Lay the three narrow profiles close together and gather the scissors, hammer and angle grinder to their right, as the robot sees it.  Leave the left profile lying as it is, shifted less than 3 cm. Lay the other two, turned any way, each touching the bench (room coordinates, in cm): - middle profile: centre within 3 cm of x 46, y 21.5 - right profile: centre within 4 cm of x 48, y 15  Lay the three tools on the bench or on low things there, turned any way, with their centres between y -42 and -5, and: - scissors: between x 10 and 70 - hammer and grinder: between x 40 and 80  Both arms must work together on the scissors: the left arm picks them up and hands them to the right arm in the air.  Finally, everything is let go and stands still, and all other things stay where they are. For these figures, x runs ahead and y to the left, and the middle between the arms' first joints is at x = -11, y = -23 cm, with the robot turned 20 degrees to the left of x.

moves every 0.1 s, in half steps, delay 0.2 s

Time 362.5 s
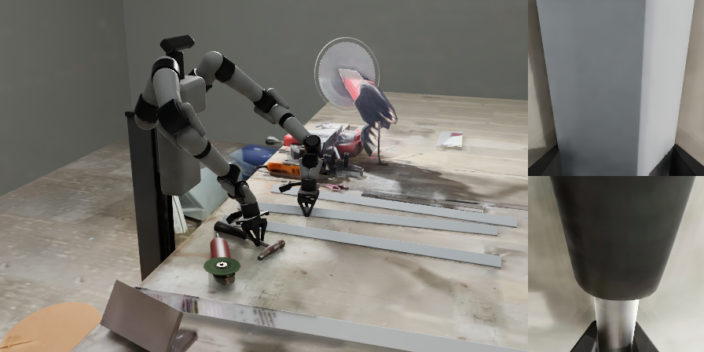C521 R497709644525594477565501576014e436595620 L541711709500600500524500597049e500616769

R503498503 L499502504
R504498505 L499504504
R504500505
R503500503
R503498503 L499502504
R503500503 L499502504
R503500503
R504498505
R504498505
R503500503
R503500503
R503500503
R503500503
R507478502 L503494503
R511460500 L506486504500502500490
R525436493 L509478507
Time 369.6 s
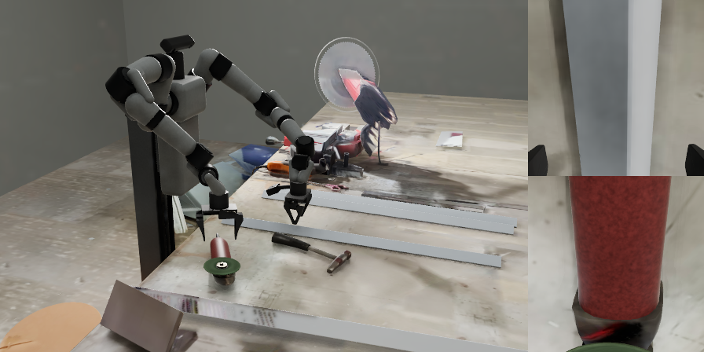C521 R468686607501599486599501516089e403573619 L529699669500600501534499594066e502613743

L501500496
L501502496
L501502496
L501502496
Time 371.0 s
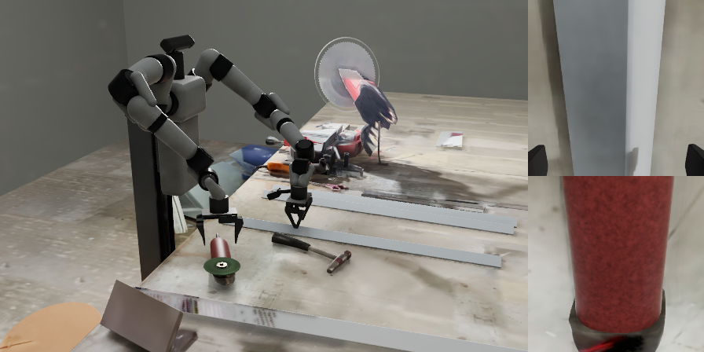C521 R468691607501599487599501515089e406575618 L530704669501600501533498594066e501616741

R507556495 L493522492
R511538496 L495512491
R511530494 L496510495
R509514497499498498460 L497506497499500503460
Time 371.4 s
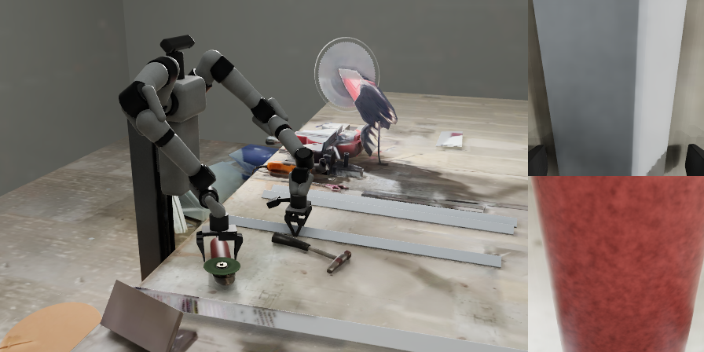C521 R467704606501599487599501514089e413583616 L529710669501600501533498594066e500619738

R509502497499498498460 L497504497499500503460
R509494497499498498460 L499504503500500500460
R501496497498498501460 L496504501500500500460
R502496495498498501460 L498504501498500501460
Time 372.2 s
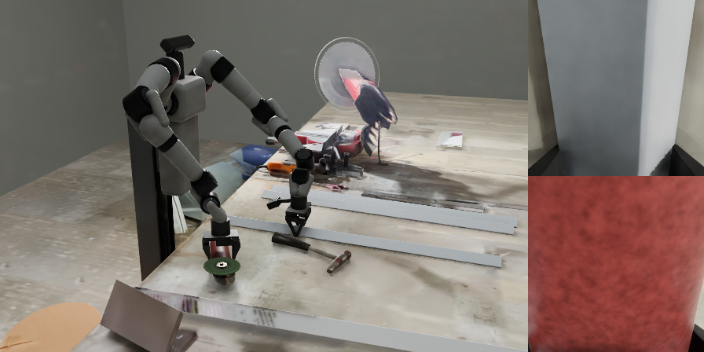C521 R469707606502599487599500515064e415585615 L529711668500600501533499594049e499619737

R502496495 L496504501
R502496495 L496504501
R503496497 L497504503
R503496497 L496504501
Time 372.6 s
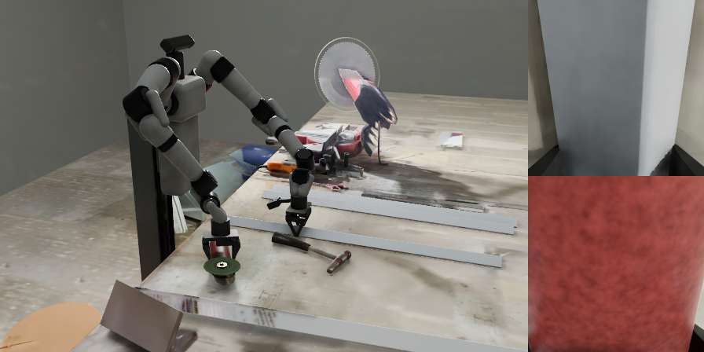C521 R468707606502599488599500515064e415585615 L529711668500600501533499594049e499619737

R503496497 L496504499
R503496497 L496504499
R503496497 L496504501
R503498497 L496504501
L496504499
L496504499
L496504499
R509476495 L497490503
R514454493 L500478506498502501490
R527426486 L514474522
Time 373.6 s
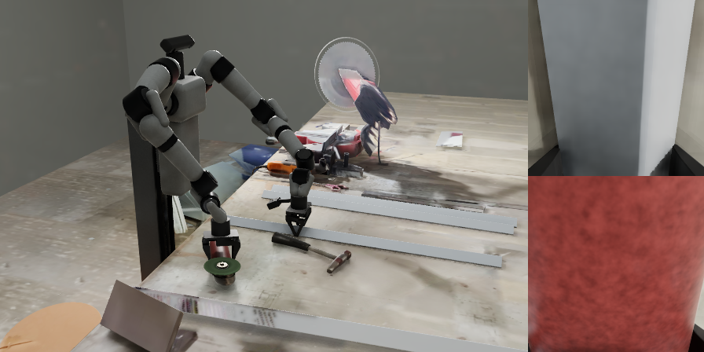C521 R468707606501599488599501516064e415585615 L529711668500600501533499594049e499619737

R554402479495502493490 L530476538501502497490
R589418475494486489490 L545482554
R609444478496468489490 L551488560
R627470482497452491490 L552492564
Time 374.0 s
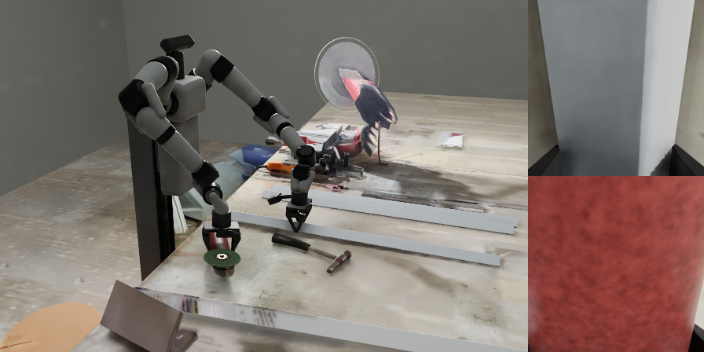C521 R470698605497599489598505518064e414581616 L530709673499600500535500594049e501618742

R641480490500446494490 L554494568501500497490
R654484490499446492490 L555494572
R659482494500446489490 L554492570
R644480500503448490490 L552492569
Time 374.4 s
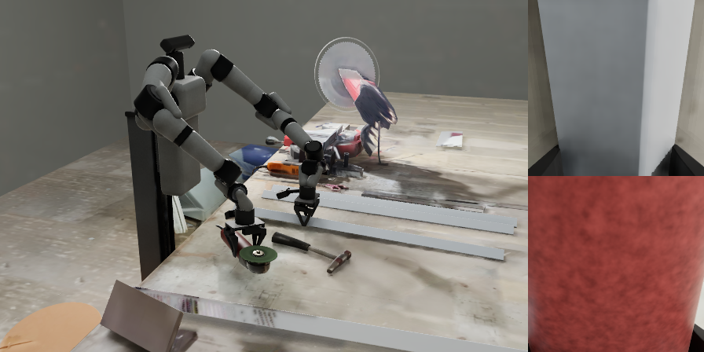C521 R490695601501599488587504548064e425586617 L538708685499600500536500593049e502616747

R625480505504450492490 L554492568501500497490
R595492505502468493490 L551492567
R579502506502486493490 L550492563
R550512510504494492490 L542492553
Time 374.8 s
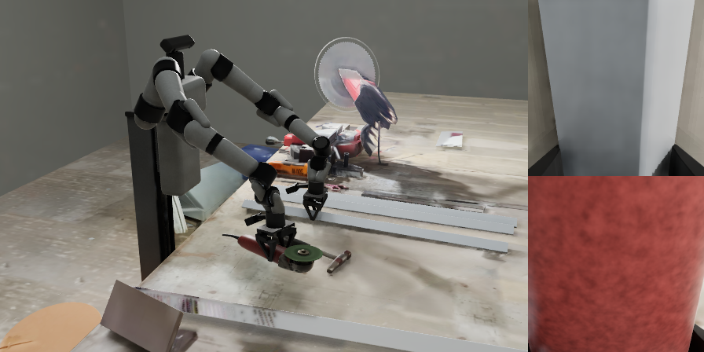C521 R512696599506599491565503576064e444596622 L547709698499600501536500593049e503614750

R532516512504498492490 L535492545
R518512509501500491490 L523498530
R518502504499502490490 L522504526
R516494498499500490490 L518510521
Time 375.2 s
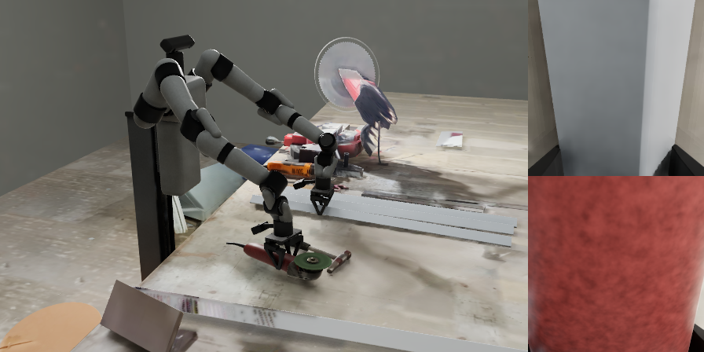C521 R516704600506600492562503579064e452603626 L554708708499600501536499593049e503614751

R515496499499500492490 L512510509
R515496501500500494527 L503504497496500501514
R515494501500500494527 L498500494498500501514
R515494499500500494524 L498496494498500501514
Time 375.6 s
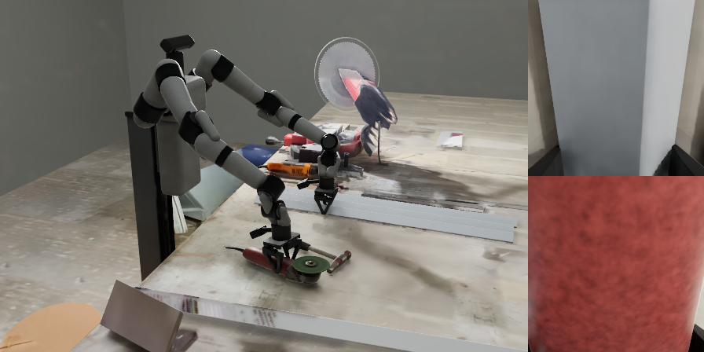C521 R515706601508599492562502578065e451605626 L557710713500600502535498594049e503615750

R506498506501500497506 L504496499
R505500507 L503496497
R505500507 L502496499
R503500508 L502496499
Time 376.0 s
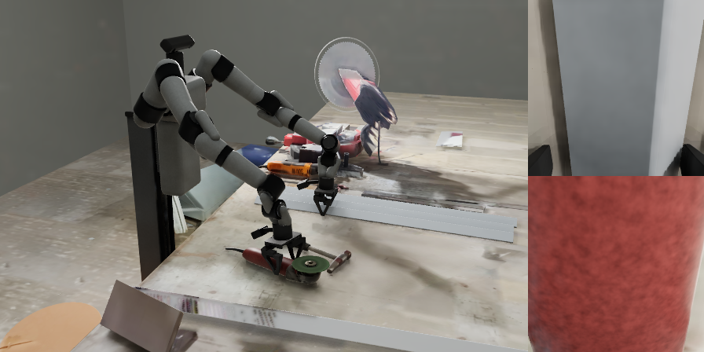C521 R517706600510599491563501578089e451604626 L557711713500600501535500594061e503615749

R503500508 L504496499
R502500506 L503496497
R502500506 L502496499
R502500506 L503496501
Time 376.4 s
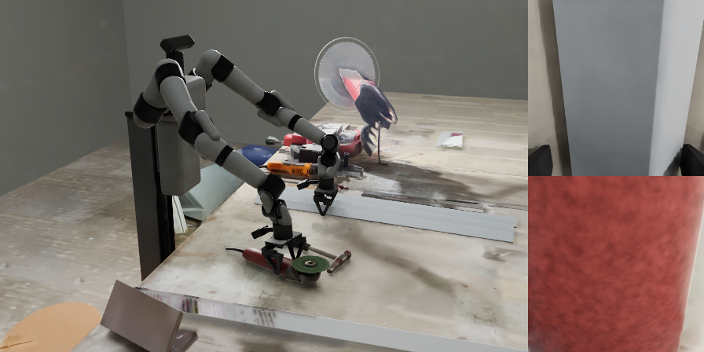C521 R517706600510599491562501578089e451604626 L557711712499600500535500594061e503615749

R501500504 L504496499
R501500504 L504496499
R501500504 L504496499
R502500506 L504496501
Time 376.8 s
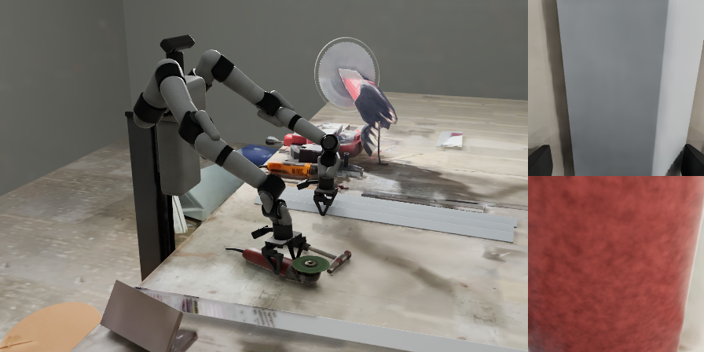C521 R517706600510599491562501578089e451604626 L557711712499600500535500594061e503615749

R502500506 L504496501
R501500504 L503496501
R501500504
R501500504 L504496499
R501500504 L504496499
L504496501
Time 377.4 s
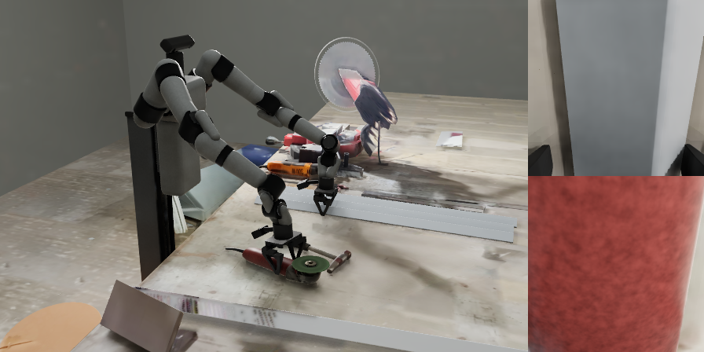C521 R517705600510599491562501578089e451604626 L557711712499600500535500594061e503615749

L504496501
L503496501
L502496499
L504496499
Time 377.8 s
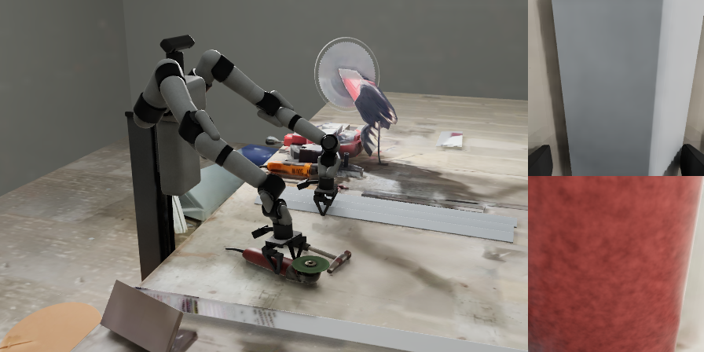C521 R517705600510599491563501578089e451604626 L557711712500600500535500594061e503615749

L504496499
L503496501
R499490503 L503476501
R497478503 L504454499
R496454499 L511414513
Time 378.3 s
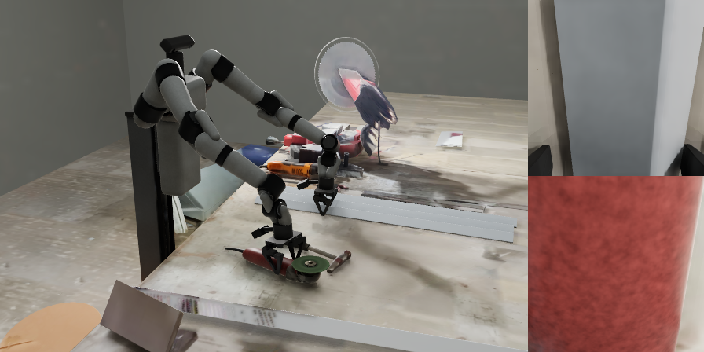C521 R517705601510599491562500578089e450604625 L556710712499600500535501594061e503614750

R491436493 L518384527
R491416493 L528408579502502487500
R490406495 L531448623503506480500
R486410514 L523488655504504482496
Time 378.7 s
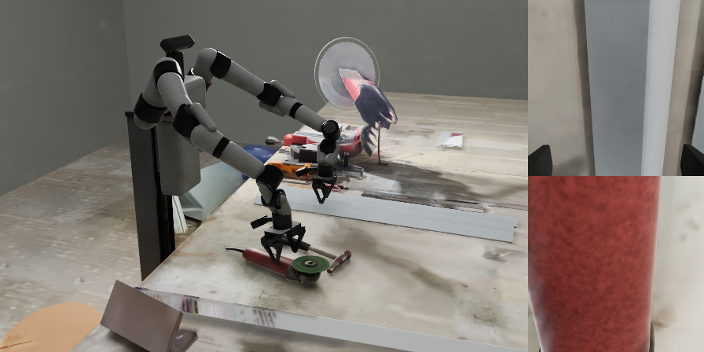C521 R516697603510599492562500578089e446597623 L556695713499600498537502593061e503606759

R482422534 L521498656503504484500
R480446556500500500491 L518496640498506484494
R477464567500500500491 L517496636498506484500
R478476569498500501489 L514498641500506481495
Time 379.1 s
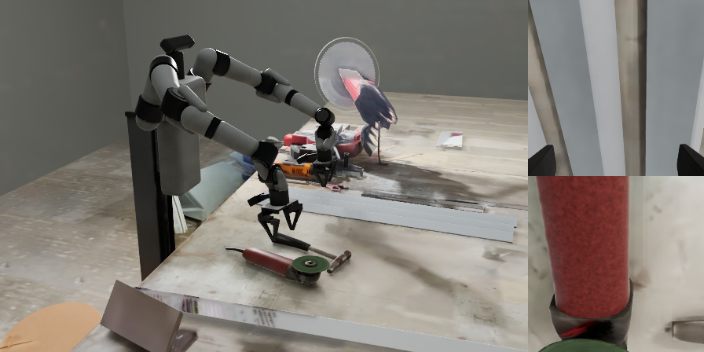C521 R514682608510599492562500578089e439586621 L560691736510600499541497591058e500600777

R481478566497502499495 L517498643501508478500
R487480553497502499494 L511514621501506485500
R488482543 L508530601501502491500
R491488529 L502536561
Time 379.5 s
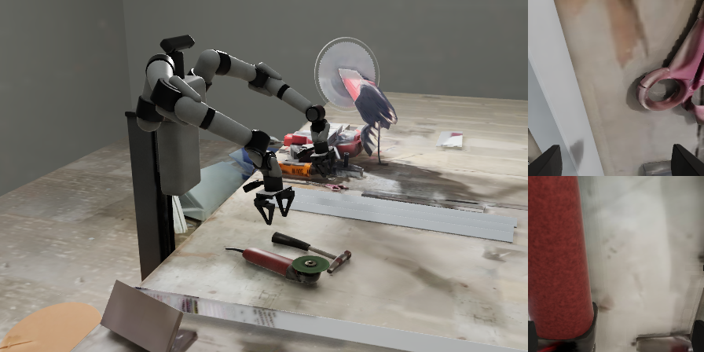C521 R510677625510599492562500578074e433579620 L564691765524597497547491588052e492596792

R492492520 L501534538501502496500
R498496505 L504516518
R497498499 L503504509
R498498494 L504496505
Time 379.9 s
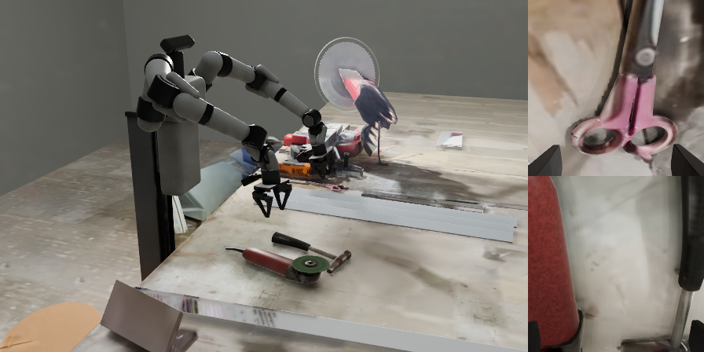C521 R508675631510599492562500578072e431577620 L564698776527596496548490587052e490598795

R498498494 L504496505
R498500494 L504496505
R499500496 L504496505
L503496503
L503496503
L504496505
L504496505
L503496503
L503496503
L503496503
L510516509500504500500
L514534516500508500500
L512552509
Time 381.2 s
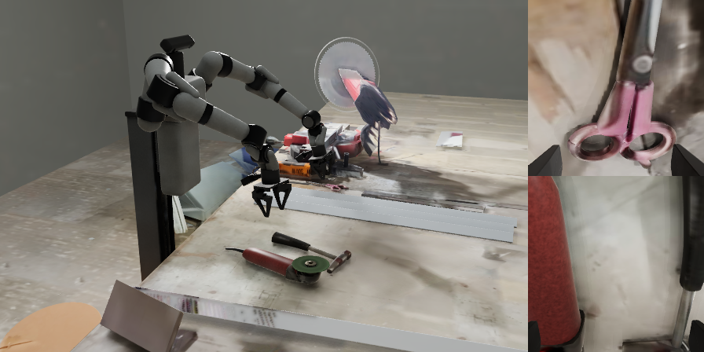C521 R508674630510599491562500578072e431577620 L564698777527596497548489587052e490599795

L512552485
L514540480
L512530485
L507514491497500499460
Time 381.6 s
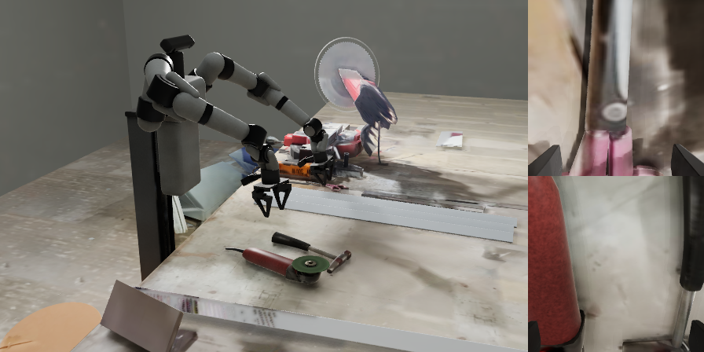C521 R508674630510599491562501578072e431577620 L566707780527596497550489586052e492605791

L505504490497500499460
L504502492499500498462
L504500494499500498471
L504500494499500498471
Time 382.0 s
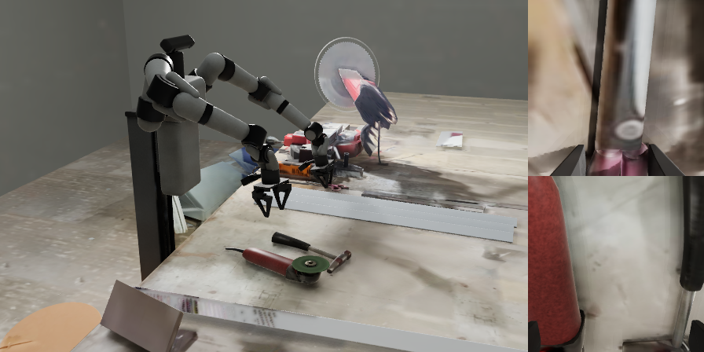C521 R508674630510599491562501578072e431577620 L567710779526596496550490586029e493608789

L504500494499500498471
L504500494
L505500496
L505500496
L504500494
L504500494
L504500494
L504500494
L504500494
L505500496
L505500496
L504500494
L504500494
L504500494
R499500509508500499500 L501480491
R500498517515502499500 L496460489
R505494532527504497500 L491416486
R506492542536504494500 L491382499
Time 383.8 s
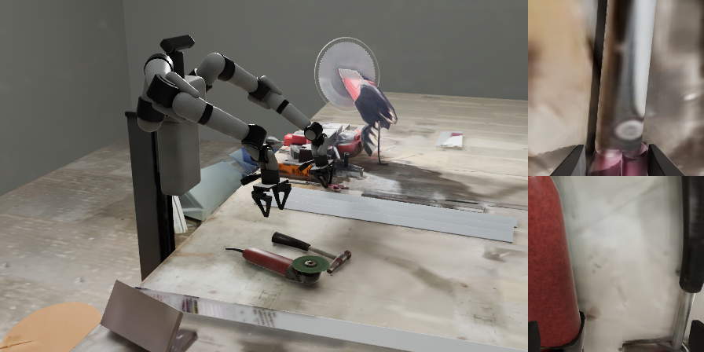C521 R508674631510599493563499578072e431577620 L566709777526596494551491586029e492606790

R504492552544506493494 L482372479
R503492556547508496494 L472384457
R504494558549508495495 L467428448488490515490
R506492557549506495500 L473462459473480531490
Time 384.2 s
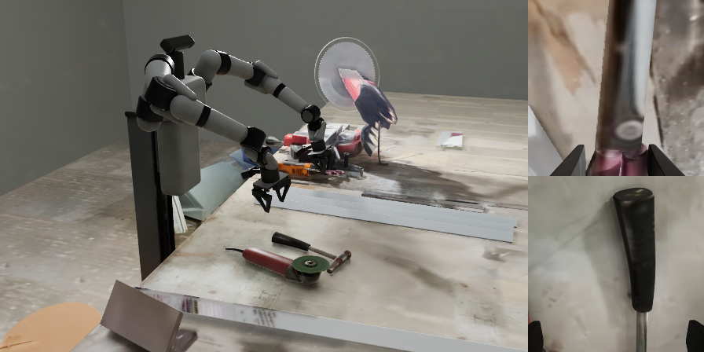C521 R508673639513598514564481574069e430578619 L563692773527596495550491586029e488594796

R504492558549506495500 L468482452463474541490
R506490557549508495500 L459484426462474541490
R504490560549508495500 L450484401460478542490
R504492558549508495500 L449484399460478542490
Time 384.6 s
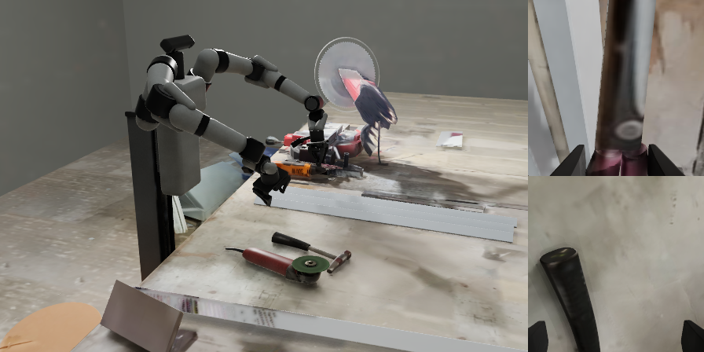C521 R509671652517586548567454559065e430584617 L555681762509597479536517592029e488590795

R504490560549506495494 L453482409463476541490
R504490560549508495494 L451482411463474541490
R508488563551508495495 L450482407462476541490
R506488564551506495500 L447486411464478542490
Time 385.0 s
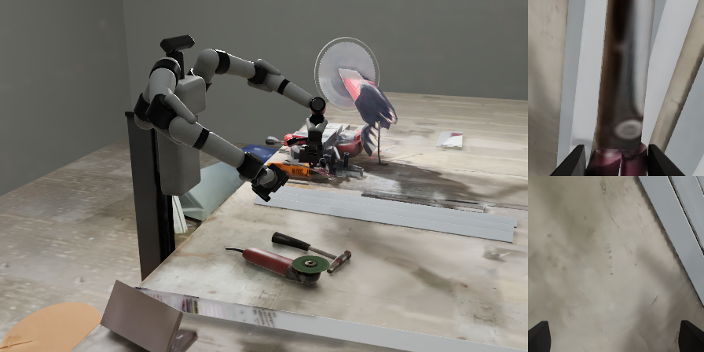C521 R509669663522566572568436537060e431592616 L545677741488586451510551586029e491593792

R507488561551506495500 L445486411464478542490
R505488562551508495500 L446482409462476541490
R506488559549508495500 L451482409462476541490
R503490556547506496500 L449482405462476541490
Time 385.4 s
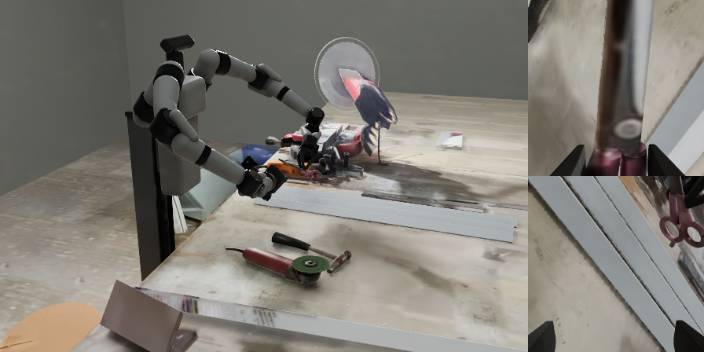C521 R510667673527541587566427514057e432601616 L536674725478567429482569570029e492596791

R506488547539506497495 L455482414467480537490
R506490540533504497495 L458482424469482532490
R506490528525504498500 L474486444476486523490
R505492520518504498500 L479488459483490517490
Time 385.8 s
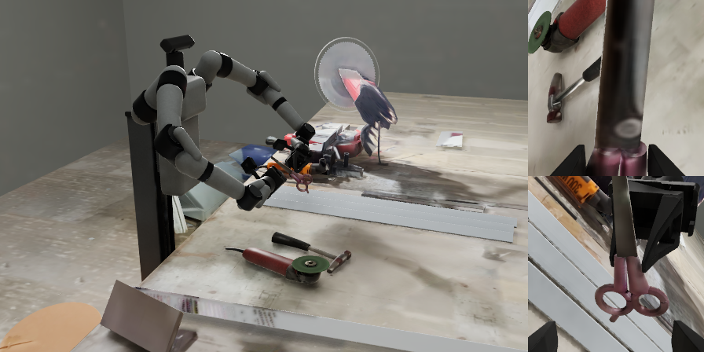C521 R510664684532511594565425487054e434614618 L526671706477537410449574544029e492602790

R501496510510502499500 L491492480490494508490
R504494505506500498500 L497494491
R504494501 L502496495
R504496501 L501496496
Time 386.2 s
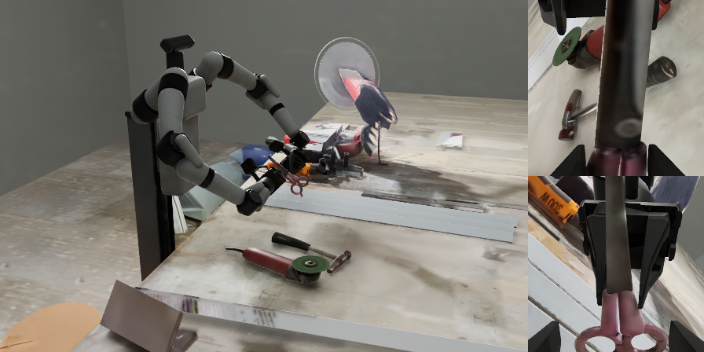C521 R510664687533501594564426479052e435618620 L522670700479526406439572533029e492606790

R504496501 L501496496
R504496501 L501496497
R504496501 L501496497
R503496501 L501496497
R503496501 L501496497
R503496501 L501496497
R503496501 L501496497
R503496501 L501496497
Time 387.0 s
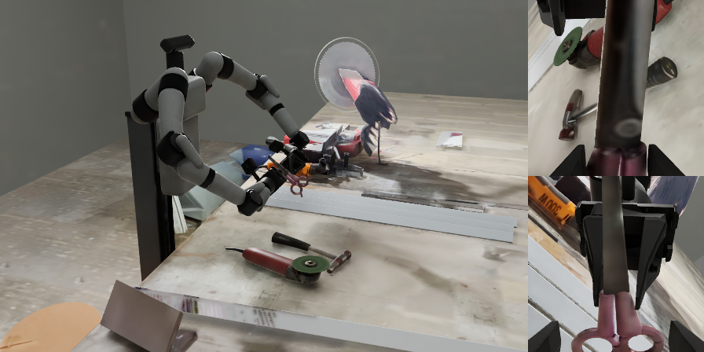C521 R511664687533501594564426478052e435619620 L522670700479526406439572533029e492606790

R503496501 L499496496
R503496501 L499498498
hold
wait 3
R507502514499500498500
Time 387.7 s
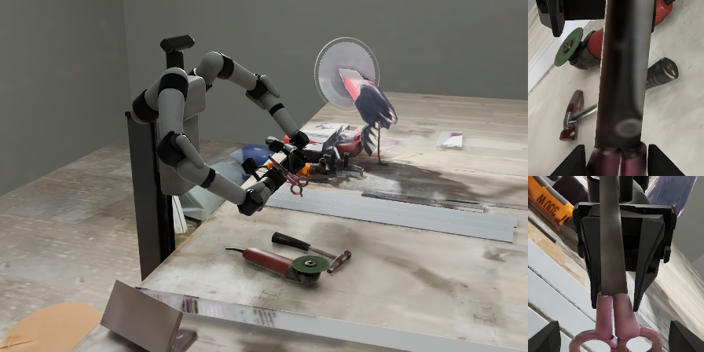C521 R511663688533500594564426478052e435619620 L522670700479525405439572533029e492606790

R513504531499500496500
R524506555498500494500
R527508571498500494500
R524502568
R518498555
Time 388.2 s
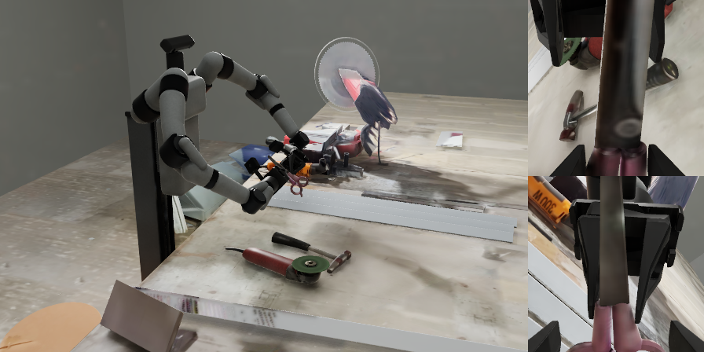C521 R515665694534501594562424479052e437621622 L522670700479525405439572533029e492606790

R511500538e504522511
R507504531e501520508
R499508522498498501460
R497508510498498501460
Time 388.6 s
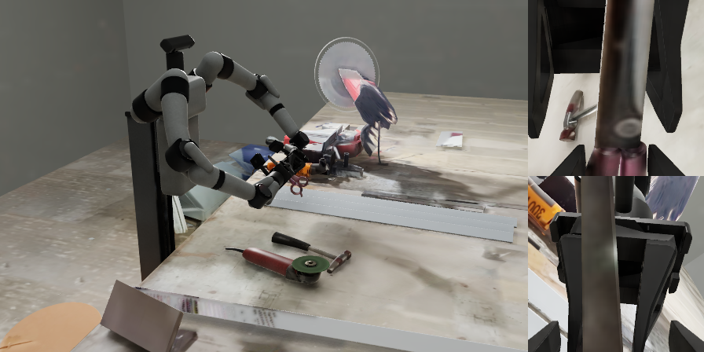C521 R519664703534499594560423477052e440625625 L522670700479525405439572533029e492606790

R497506503498500501462
R499502503498500501481
R499502503498500501482
R499502503498500501482
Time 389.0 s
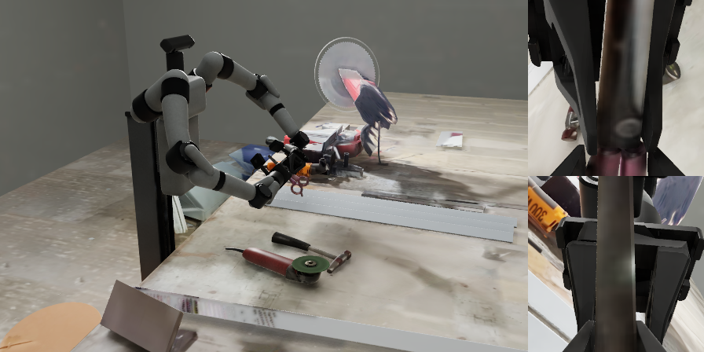C521 R519664705533499594560423478019e440627626 L522669700480525405439572532029e492606790

hold
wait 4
L500500500500500500534
L500502500500500500534
L500502500500500500530
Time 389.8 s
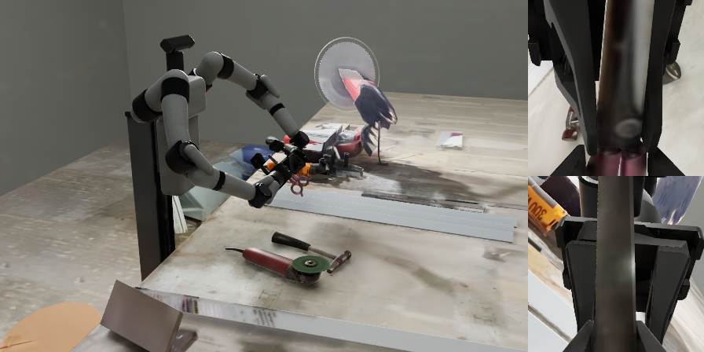C521 R519664705534500594560423478019e440627625 L522669700480525405439572532030e492606790

L500502500500500500510
hold
hold
L501502504
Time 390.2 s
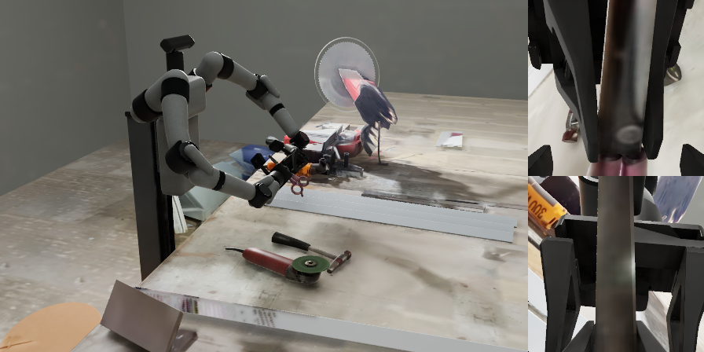C521 R519665705534500594560423478019e440627625 L522669699479525405439572532061e492606790

R492500477 L500502506
R484502455 L503502508
R476518443487500505490 L504500511
R475532441471500508490 L503500516
R479536459452498513490 L505498520
R488532477441498514490 L507498525
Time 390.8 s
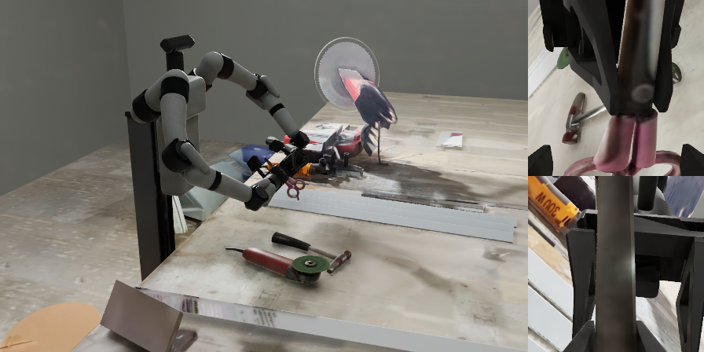C521 R514667699532506595562424483019e438623623 L522669699479524405439572532061e492606790

R489530487437496514490 L511498530
R488534485435496515490 L511496532
R485536486435496515490 L512496534
R486538484435496515490 L513496536
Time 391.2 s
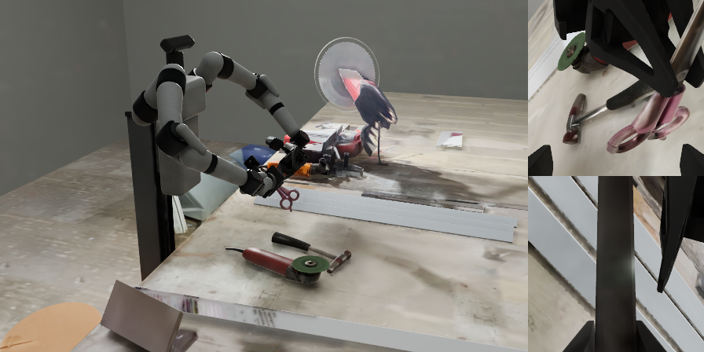C521 R510676696526547585571431516019e436609619 L522668702478524405439572532061e491605791

R486536486437496514490 L513496536
R485538488437494514490 L510496535
R484534497437492514490 L509498533
R489532498437492514490e551492531 L511496530
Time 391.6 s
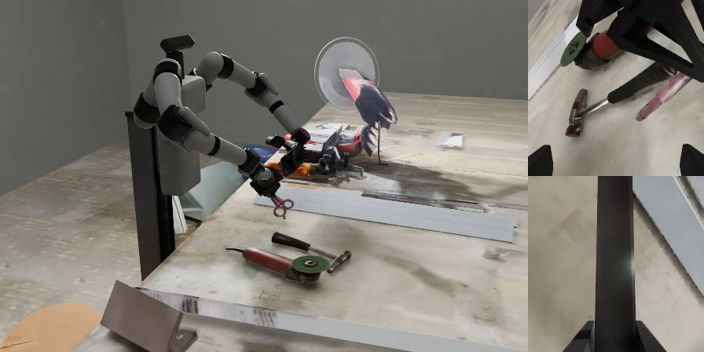C521 R505686693515582555578456545019e438599620 L523667707479524405439572532061e490604792

R494524500437492514490e562498542 L510496528
R494520502438494516490 L507498527
R493544505460494508490 L509498526
R499570503483496500490 L509498525
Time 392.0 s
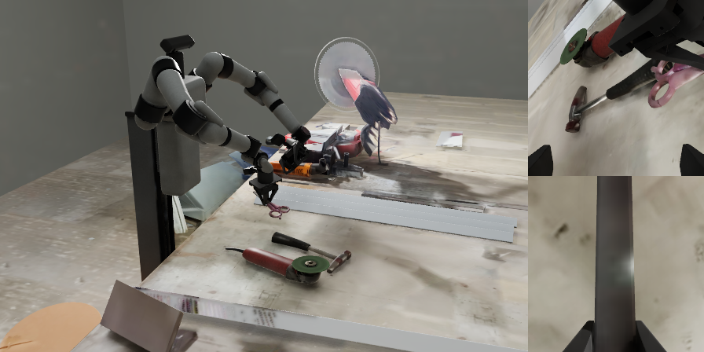C521 R501693691502599513579491561019e448598626 L524666711478524405439572532061e490603793

R495576493 L507498521
R497562497 L507498519
R508538506 L508498516
R510530505 L508498516
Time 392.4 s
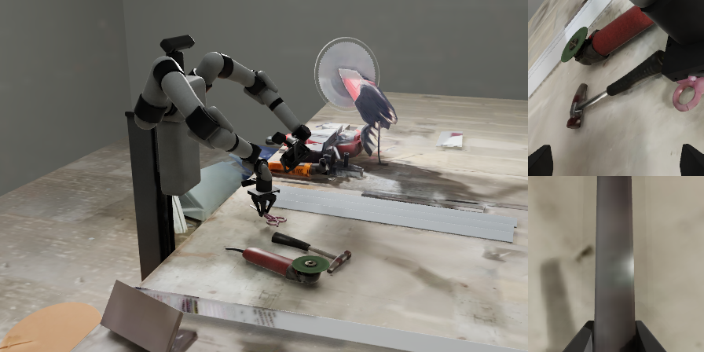C521 R499704691498600499577502563019e455602632 L525665713479524405439572532061e489602794

R506518500501500497530 L507500514
R503508501502500499530 L505500513
R504500501501500497526 L506500511
R506500500501500497507 L503500509
